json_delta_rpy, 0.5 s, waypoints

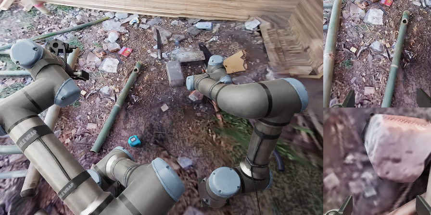R 558 -334 69, -6 -3 -100, 87 -49 -4, 88. L 376 335 469, 51 1 -86, -4 -100 -3, 87. Camera -196 -3 1070, 57 -3 -82, -3 -100 1

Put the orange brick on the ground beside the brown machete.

{"right": {"position": {"x": -1.0, "y": -0.9, "z": -36.3}, "rotation": {"roll": 0.3, "pitch": 0.0, "yaw": -0.1}}}
